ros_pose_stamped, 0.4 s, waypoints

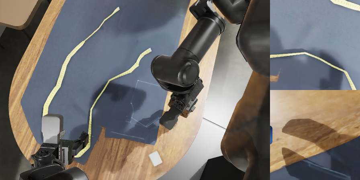R 138 -84 31, -1 -4 -100, 99 -17 -1, 27. L 427 194 135, 22 -49 -84, -91 -41 0, 60. Camera 169 224 951, 17 -31 -94, -88 -47 0
right_pose: {position: {x: 0.1377, y: -0.0843, z: 0.0313}, orientation: {x: 0.764, y: 0.645, z: -0.018, w: 0.009}}
right_gripper: {position: 0.0268}
left_pose: {position: {x: 0.4266, y: 0.1937, z: 0.1350}, orientation: {x: 0.804, y: -0.523, z: 0.237, w: 0.153}}
left_gripper: {position: 0.0595}

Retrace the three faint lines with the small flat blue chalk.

right_pose: {position: {x: 0.1429, y: -0.0770, z: 0.0233}, orientation: {x: 0.764, y: 0.645, z: -0.012, w: 0.011}}
right_gripper: {position: 0.0000}
left_pose: {position: {x: 0.4275, y: 0.1925, z: 0.1357}, orientation: {x: 0.805, y: -0.521, z: 0.236, w: 0.156}}
left_gripper: {position: 0.0603}
